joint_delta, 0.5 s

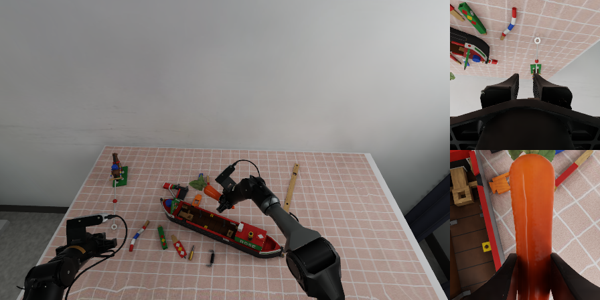R joints 27 121 -101 16 45 -36, 459 -14 116, 32 40 -86, 81 -59 3, 24. L joints 15 51 -41 -6 41 6, 254 344 216, 68 12 -72, -18 98 0, 20. Camera -43 -37 890, 70 2 -71, 3 -100 0

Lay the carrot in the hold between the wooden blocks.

R539481604602482319476 L500500500500500500501
